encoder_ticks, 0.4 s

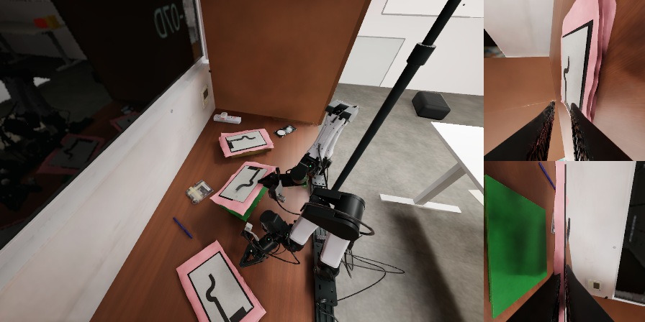R joints 59 85 30 24 52 -56, 285 -24 156, 95 6 -32, 32 -14 94, 5. L joints -21 99 13 48 -61 55, 295 293 74, 66 68 -32, -21 -24 -95, 20. Camera 257 492 835, 15 -67 -73, -98 -21 0
2724,3014,2387,2323,2642,1413,5,1814,3177,2201,2588,1359,2677,20

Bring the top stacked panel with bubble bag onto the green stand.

2740,3089,2353,2392,2638,1435,0,1814,3177,2201,2588,1359,2677,21
